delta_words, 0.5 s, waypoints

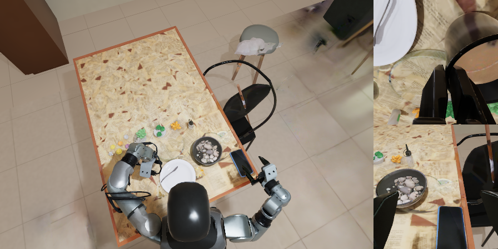R 279 883 235, -45 29 85, 89 7 45, 82. L -163 997 280, 3 99 11, -97 0 23, 5. Camera 1082, 0 90 43, 100 0 0

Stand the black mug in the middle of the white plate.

R right 0 tipaway 0 open 1 L right 31 up 41 near 3 tipnear 1 ccw 19 tipleft 3 close 5
